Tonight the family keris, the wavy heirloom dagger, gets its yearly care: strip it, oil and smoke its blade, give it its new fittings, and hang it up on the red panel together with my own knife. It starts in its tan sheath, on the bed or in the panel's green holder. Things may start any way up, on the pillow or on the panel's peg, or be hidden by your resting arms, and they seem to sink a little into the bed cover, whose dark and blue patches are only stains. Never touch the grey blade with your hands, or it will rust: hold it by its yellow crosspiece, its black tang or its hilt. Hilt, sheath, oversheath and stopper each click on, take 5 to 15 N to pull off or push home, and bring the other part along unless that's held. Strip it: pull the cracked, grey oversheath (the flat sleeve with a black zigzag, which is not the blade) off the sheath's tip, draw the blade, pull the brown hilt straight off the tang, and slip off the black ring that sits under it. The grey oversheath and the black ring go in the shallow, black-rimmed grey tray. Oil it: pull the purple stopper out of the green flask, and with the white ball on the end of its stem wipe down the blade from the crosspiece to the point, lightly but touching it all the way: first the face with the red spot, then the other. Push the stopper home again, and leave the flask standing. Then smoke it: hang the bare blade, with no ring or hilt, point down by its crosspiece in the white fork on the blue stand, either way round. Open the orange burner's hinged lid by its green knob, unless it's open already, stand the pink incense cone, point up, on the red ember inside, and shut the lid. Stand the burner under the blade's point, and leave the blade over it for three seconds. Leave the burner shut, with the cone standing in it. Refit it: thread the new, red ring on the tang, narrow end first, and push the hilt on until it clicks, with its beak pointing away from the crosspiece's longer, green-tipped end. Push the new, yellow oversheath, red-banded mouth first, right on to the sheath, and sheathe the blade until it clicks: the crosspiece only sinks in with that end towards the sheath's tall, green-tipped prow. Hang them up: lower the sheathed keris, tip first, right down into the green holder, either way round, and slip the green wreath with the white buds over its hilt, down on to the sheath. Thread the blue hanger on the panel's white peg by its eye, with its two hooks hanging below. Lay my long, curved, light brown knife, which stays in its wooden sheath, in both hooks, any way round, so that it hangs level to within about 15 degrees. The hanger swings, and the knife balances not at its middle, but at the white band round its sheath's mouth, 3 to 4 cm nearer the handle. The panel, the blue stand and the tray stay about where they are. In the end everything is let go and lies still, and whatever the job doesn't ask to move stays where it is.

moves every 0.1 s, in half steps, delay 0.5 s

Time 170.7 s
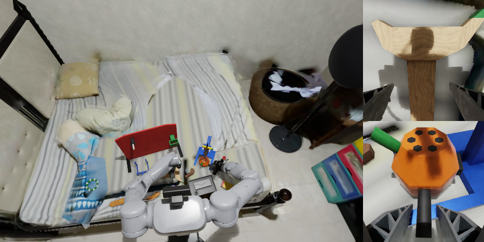C557 R554877380446575539559500581028e593762315 L471869364491600499517501401067e428782311

R556470455498498496500
R551480452
R549490450496496496500
R549498444497496494500
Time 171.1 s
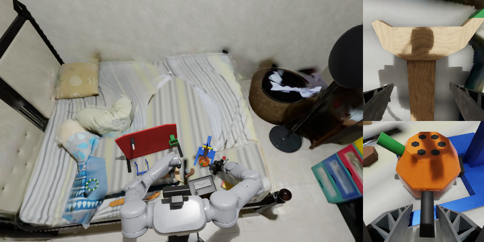C557 R556873378446574539558500581028e595759313 L471869364491600499517501401067e428782311

R547502442495496493500
R548504440495496493500
R550504440497496494500
R550504440497496494500
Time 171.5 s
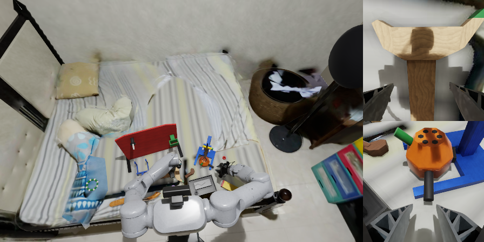C557 R567869369447577537557499582028e603752307 L471869364491600499517501401067e428782311

R550504440495496493500
R550504440495496493500
R548504440494496495500
R548504440494496495507 Le507506495
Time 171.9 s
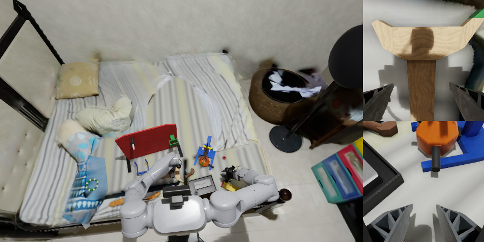C557 R577869358450580534554499584028e606748303 L471869364491600499517501401067e428782311

R552504440495496493507 Le507506493
R549504444495496493505
R532502463496498496500
R525502470498498496540
